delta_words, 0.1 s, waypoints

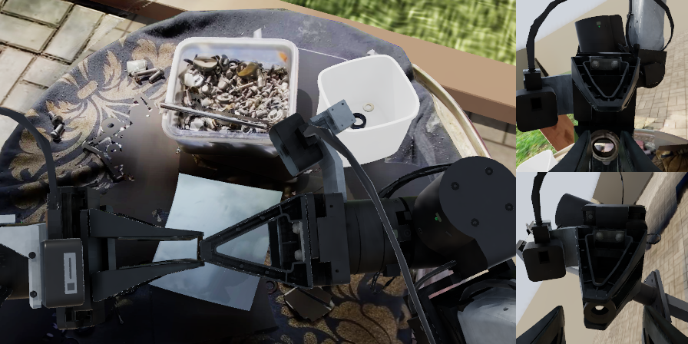R -37 477 217, -99 -7 -11, -11 91 41, 49. L -62 472 214, 100 -8 3, 6 41 -91, 19. Camera 699, -1 86 51, 100 1 0

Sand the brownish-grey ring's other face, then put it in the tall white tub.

R left 1 up 1 away 4 cw 1 open 1 L left 1 up 1 away 1 tipaway 0 close 3
